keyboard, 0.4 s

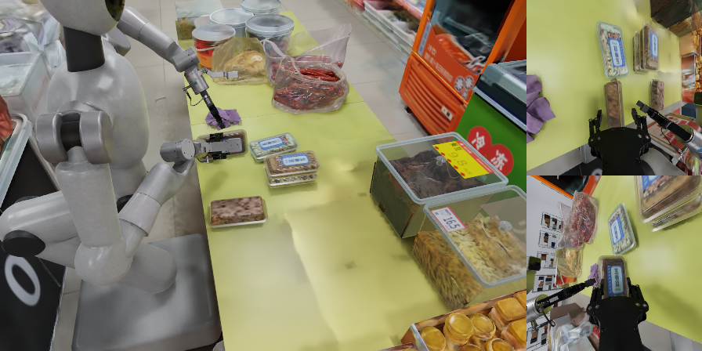R -135 785 960, 44 52 73, 14 77 -63, 50. L -155 772 1070, 47 79 -40, 18 -53 -83, 70. Camera 887, 0 70 72, 100 0 0

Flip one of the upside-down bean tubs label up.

R> d9 r1 s6 k1 q2 L> d6 f25 s17 q2 x6
